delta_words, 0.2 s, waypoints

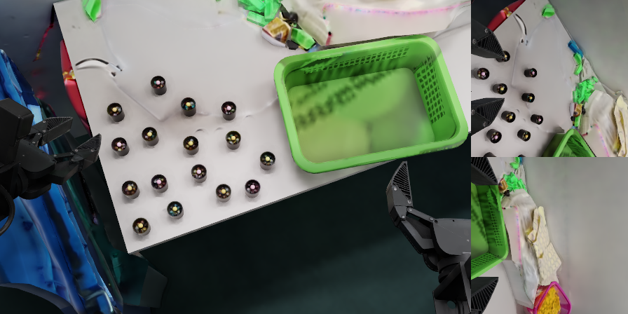R 290 664 217, 7 29 96, 100 -1 -7, 108. L -251 775 296, 37 66 65, 86 2 -51, 53. Camera 1015, 0 95 31, 100 0 0

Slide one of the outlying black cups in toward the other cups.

L right 4 down 26 away 17 tipnear 4 cw 1 tipleft 2 close 15
